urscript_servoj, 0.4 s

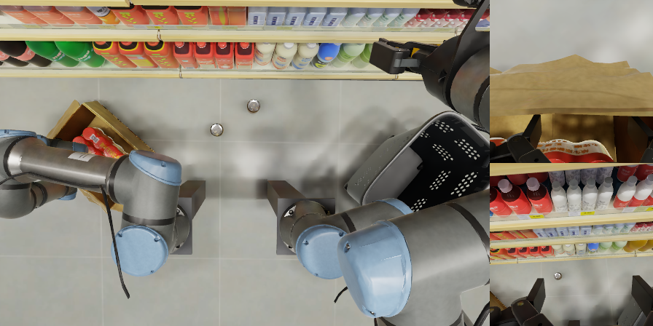R joints -73 -54 -112 -77 82 16, 375 -259 30, 47 -1 -88, -1 -100 0, 88. L joints -8 -196 -68 5 107 -57, 140 781 -954, -26 22 -94, 65 76 0, 88. Camera 231 -10 503, -6 -2 -100, 1 -100 2
servoj([-1.2657, -0.9488, -1.9585, -1.3390, 1.4285, 0.2743]) # right
rq_move(0) # right
servoj([-0.1401, -3.4212, -1.1904, 0.0894, 1.8631, -0.9878]) # left
rq_move(0) # left

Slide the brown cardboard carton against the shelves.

servoj([-0.1458, -3.4211, -1.1963, 0.0921, 1.8634, -0.9883]) # left
